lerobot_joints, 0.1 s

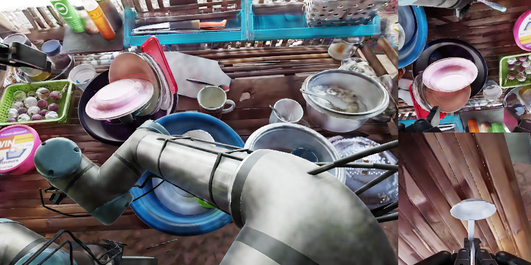R joints 148 -60 100 -151 -80 -9, 224 384 87, 5 40 -92, -94 34 10, 7. L joints 71 -126 113 -103 -82 -15, 377 359 415, 46 0 -89, 2 100 1, 88. Camera 66 -17 768, 46 6 -89, 8 -100 -3
{"right_j1.pos": 147.9, "right_j2.pos": -60.4, "right_j3.pos": 99.7, "right_j4.pos": -151.1, "right_j5.pos": -80.4, "right_j6.pos": -9.2, "right_grip.pos": 8, "left_j1.pos": 71.5, "left_j2.pos": -125.7, "left_j3.pos": 112.7, "left_j4.pos": -103.4, "left_j5.pos": -81.7, "left_j6.pos": -15.4, "left_grip.pos": 100}

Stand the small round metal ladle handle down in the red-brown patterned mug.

{"right_j1.pos": 143.4, "right_j2.pos": -72.2, "right_j3.pos": 105.5, "right_j4.pos": -141.6, "right_j5.pos": -75.7, "right_j6.pos": 1.1, "right_grip.pos": 0, "left_j1.pos": 71.5, "left_j2.pos": -125.7, "left_j3.pos": 112.7, "left_j4.pos": -103.4, "left_j5.pos": -81.7, "left_j6.pos": -15.4, "left_grip.pos": 100}
